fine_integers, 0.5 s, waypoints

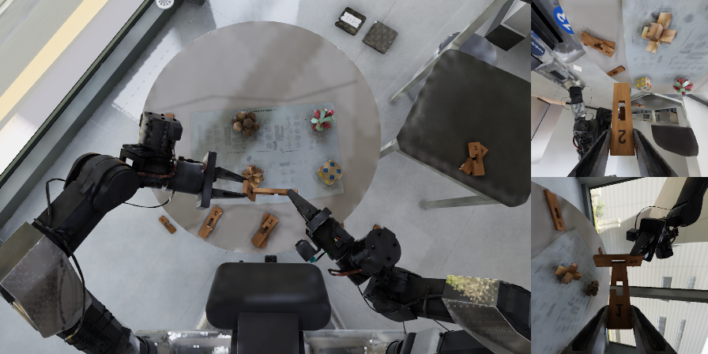R 343 -46 637, 74 65 -19, 14 13 98, 25. L 358 57 652, -12 -89 -43, 99 -7 -13, 25. Camera 302 0 1161, 15 2 -99, 0 -100 -2
34288,-4571,63665,8522,19052,15644,2453,35816,5657,65197,15664,15726,-11187,2461

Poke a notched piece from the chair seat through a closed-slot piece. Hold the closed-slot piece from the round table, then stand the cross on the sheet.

34151,-4050,63542,8521,19096,15592,0,35817,5658,65196,15664,15726,-11186,0
